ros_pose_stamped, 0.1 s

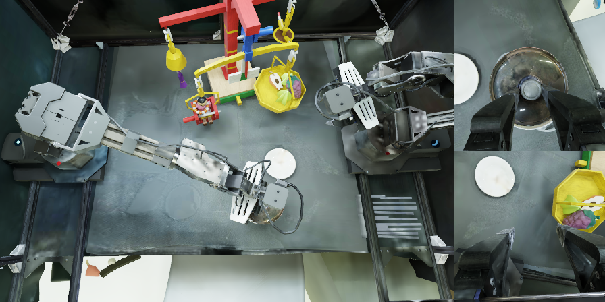R 28 -255 219, 5 42 -91, 91 35 21, 52. L -181 -96 95, -19 -52 -84, -95 33 1, 25. Camera -257 -3 828, 29 0 -96, -2 -100 0
right_pose: {position: {x: 0.0282, y: -0.2549, z: 0.2186}, orientation: {x: -0.538, y: -0.815, z: -0.194, w: 0.095}}
right_gripper: {position: 0.0518}
left_pose: {position: {x: -0.1806, y: -0.0962, z: 0.0951}, orientation: {x: 0.558, y: -0.779, z: 0.161, w: 0.237}}
left_gripper: {position: 0.0254}

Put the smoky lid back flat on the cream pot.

right_pose: {position: {x: 0.0282, y: -0.2548, z: 0.2185}, orientation: {x: -0.538, y: -0.815, z: -0.193, w: 0.095}}
right_gripper: {position: 0.0515}
left_pose: {position: {x: -0.1792, y: -0.0953, z: 0.0943}, orientation: {x: 0.560, y: -0.779, z: 0.157, w: 0.234}}
left_gripper: {position: 0.0000}
